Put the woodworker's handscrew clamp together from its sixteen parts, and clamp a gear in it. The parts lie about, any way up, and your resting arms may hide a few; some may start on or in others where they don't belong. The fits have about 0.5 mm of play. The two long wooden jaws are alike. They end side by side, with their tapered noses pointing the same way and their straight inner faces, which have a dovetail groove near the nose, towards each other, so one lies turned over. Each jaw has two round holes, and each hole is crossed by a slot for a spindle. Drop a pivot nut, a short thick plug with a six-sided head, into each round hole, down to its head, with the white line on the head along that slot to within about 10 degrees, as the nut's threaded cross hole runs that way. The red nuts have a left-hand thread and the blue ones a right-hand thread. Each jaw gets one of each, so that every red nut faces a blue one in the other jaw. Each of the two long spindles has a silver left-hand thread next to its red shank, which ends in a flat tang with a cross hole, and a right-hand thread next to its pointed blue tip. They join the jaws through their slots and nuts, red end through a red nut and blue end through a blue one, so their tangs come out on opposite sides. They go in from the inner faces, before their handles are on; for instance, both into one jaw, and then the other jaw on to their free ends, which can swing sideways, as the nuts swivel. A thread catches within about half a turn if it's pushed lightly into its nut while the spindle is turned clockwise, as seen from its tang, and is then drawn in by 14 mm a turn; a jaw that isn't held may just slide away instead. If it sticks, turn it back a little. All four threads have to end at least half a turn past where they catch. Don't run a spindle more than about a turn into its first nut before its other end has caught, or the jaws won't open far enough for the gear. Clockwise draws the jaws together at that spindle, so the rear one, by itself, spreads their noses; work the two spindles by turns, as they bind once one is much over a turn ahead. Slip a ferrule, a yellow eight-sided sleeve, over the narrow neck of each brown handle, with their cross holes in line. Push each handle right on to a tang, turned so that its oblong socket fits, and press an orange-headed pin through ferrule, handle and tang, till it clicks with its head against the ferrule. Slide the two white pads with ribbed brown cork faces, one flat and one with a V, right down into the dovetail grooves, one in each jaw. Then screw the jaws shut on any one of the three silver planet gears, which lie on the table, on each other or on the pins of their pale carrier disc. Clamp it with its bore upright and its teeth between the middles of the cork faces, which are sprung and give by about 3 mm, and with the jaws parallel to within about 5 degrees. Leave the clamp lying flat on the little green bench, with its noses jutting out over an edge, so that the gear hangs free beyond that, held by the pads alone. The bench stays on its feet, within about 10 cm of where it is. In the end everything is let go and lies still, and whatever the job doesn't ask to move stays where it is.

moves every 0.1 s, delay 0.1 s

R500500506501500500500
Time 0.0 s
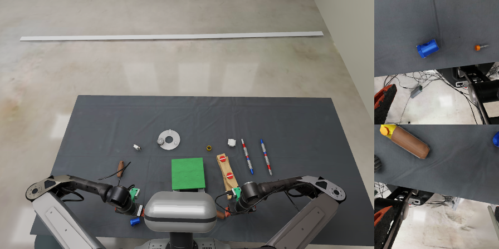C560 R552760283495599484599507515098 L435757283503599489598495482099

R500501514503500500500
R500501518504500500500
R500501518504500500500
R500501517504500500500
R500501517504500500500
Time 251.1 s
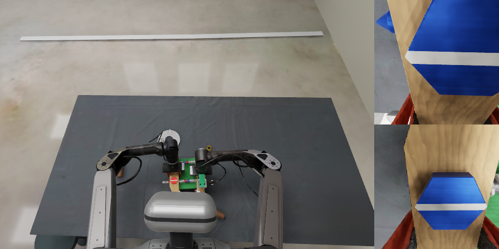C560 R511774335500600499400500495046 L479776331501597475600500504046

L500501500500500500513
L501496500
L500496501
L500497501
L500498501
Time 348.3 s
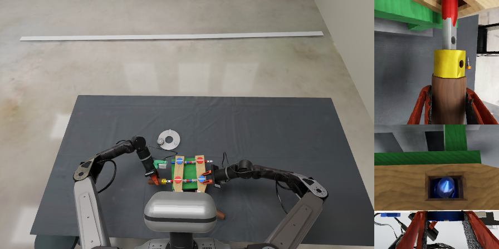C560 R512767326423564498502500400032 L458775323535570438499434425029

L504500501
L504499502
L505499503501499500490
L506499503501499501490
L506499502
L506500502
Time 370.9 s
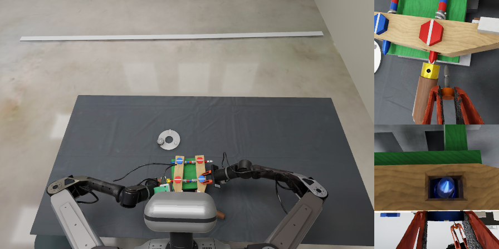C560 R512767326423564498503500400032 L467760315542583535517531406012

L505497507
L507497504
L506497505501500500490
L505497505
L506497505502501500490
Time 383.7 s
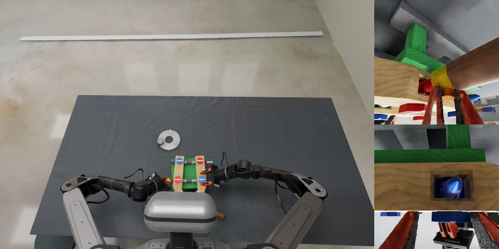C560 R511767326423564499502501400049 L471770326535584542429494570012

L498499498
L498499498
L499499499
hold
L499499498
L499500498
hold
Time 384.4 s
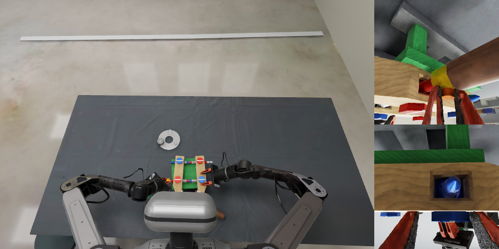C560 R512767326423564498502500400049 L471770326535584542429495570012

hold
R505496500 L499500500500500500514
R509492499 L499500500500500500510
R512489500 L499500500500500500507
R511487501
R507490502
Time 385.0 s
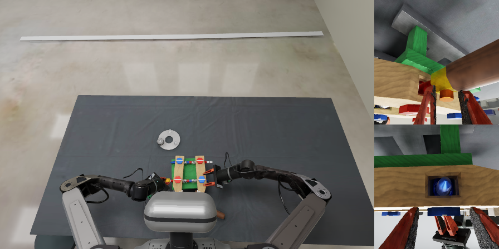C560 R516765325424565498502499400049 L470770325535584541428496570021

R506492498503499501500
R506492493504498501500
R508491491504498501500
R510492492504498500500
R510492492504498500500
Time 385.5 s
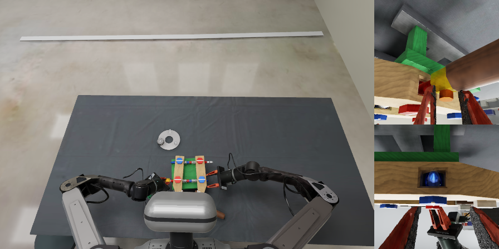C560 R520762322424565498505502400049 L470770325535584541428496570021

R505493496503499500500
R503497494503499500500 L499495499
R502498490505498501500 L498490497
R503500487505497501500 L497486496
R503501487504497500500 L497487495
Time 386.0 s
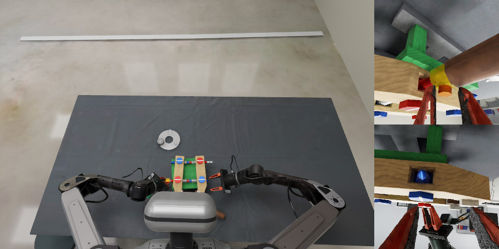C560 R523761318425566499508508401049 L470768325535584541428496569021

R501500491506496500490 L497487495
R499499494509494500490 L497486494
R499499497510493499494 L496485495
R499499498506495500500 L498491496
R498498498509494500500 L499497498
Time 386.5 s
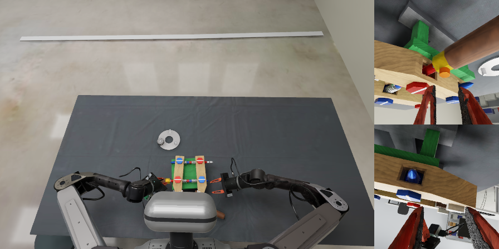C560 R524762314427568501517520404040 L468761323535584541428496569021

R498498497514491499500
R499499495515489498500
R499499495515489498500
R499499496515489499500
R499500495515489499500
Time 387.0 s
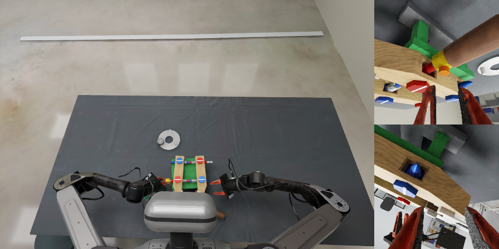C560 R525762313429571506534541415040 L468761323535584541428495569021

R499500495515489498500
R499500494515489498500
R498500495516489499500
R499500495515489499500
R499500494515489498500
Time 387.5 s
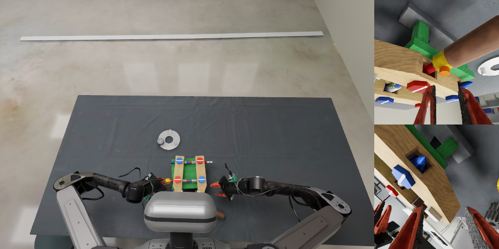C560 R525763311432572512551559438040 L468761323535584541428495570021

R499500494515489498500
R498500494515489499500
R499501494515489498500
R499501494514489498500
R499500493514489499500
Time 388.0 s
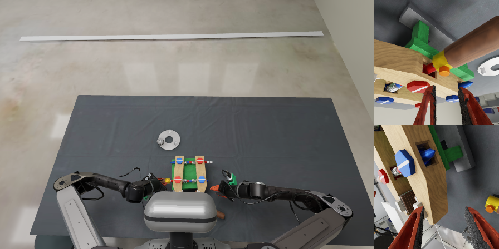C560 R526764310433572519565569467040 L468761323535584541428495569021

R499500494515489499500
R499501494515489498500
R498500494514489498500
R497500493514489499500
R497500493515489499500
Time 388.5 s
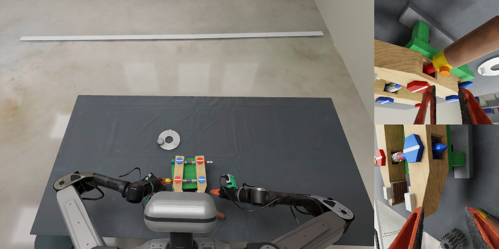C560 R527765308433570526572569500040 L468761322535584541428495569021

R498500493514489499500
R498500492514488499500
R498500493514489499500
R498501493514489499500
R498501493515488499500
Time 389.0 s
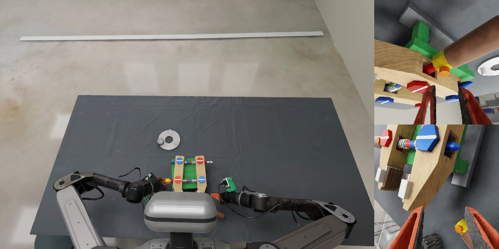C560 R527766306432566531573560532040 L468761323535584541428495569021

R498501493514489499500
R498501493514489499500
R498501494514489499500
R500503495514489499500
R500503495514489499500
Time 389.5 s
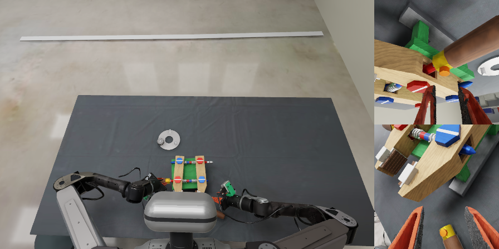C560 R528766304428560535566543561040 L468761323535584541428495569021

R500504495514489498500
R500503495514489498500
R499503495514489499500
R501506493510493499500
R502510490505496500500
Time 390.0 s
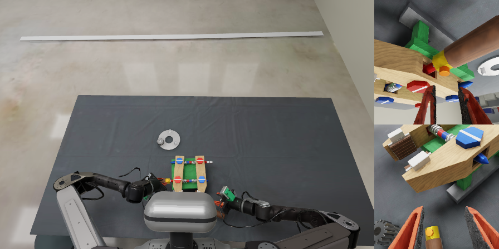C560 R528768303425555536554521581040 L468761323535584541428495569021

R501511488503496500500
R501512488503496500500
R500512488504496501500
R500513489504496500500
R500513489503497500500
